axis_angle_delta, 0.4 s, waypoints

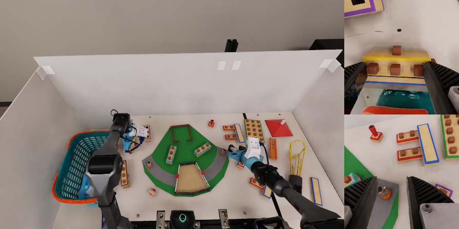R 340 -246 105, 78 9 -62, -4 -98 -20, 37. L 421 298 51, 12 4 -99, -99 5 -12, 75. Camera -80 70 905, 63 0 -78, -2 -100 -1

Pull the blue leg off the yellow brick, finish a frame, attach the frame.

right position: 0.0 0.0 0.0; rotation: -0.34 -0.87 0.37 0.1; gripper: 3.6
left position: -1.9 -1.5 -0.5; rotation: -0.52 0.77 0.38 3.6; gripper: 3.4
